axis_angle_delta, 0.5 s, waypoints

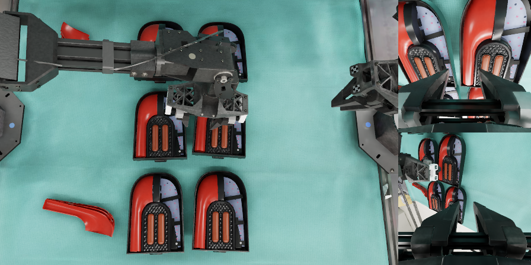R -2 -262 214, -1 58 -81, -3 -81 -58, 20. L -4 -20 82, -19 15 -97, -7 -99 -14, 46. Camera -192 -10 791, 23 -1 -97, 1 -100 1

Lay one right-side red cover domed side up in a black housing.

right position: 0.0 0.0 0.0; rotation: 0.37 0.00 0.93 0.1; gripper: 2.0
left position: 0.0 -0.5 1.4; rotation: -0.99 -0.15 0.00 1.9; gripper: 4.6
